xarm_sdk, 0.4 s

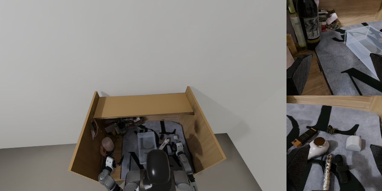R 284 -199 103, 92 13 -37, 16 -99 5, 82. L 166 275 189, 90 -37 -24, -37 -93 5, 82. Camera -93 65 1111, 69 2 -72, 1 -100 -2
right.set_servo_cartesian([283.6, -199.3, 103.1, 172.2, -68.3, 16.4])
right.set_gripper_position(850)
left.set_servo_cartesian([165.7, 274.6, 188.8, 167.5, -75.8, -9.4])
left.set_gripper_position(850)

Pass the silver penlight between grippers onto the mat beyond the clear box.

right.set_servo_cartesian([246.1, -187.2, 73.5, 177.6, -58.5, 7.6])
left.set_servo_cartesian([165.6, 274.7, 188.9, 167.6, -75.8, -9.5])
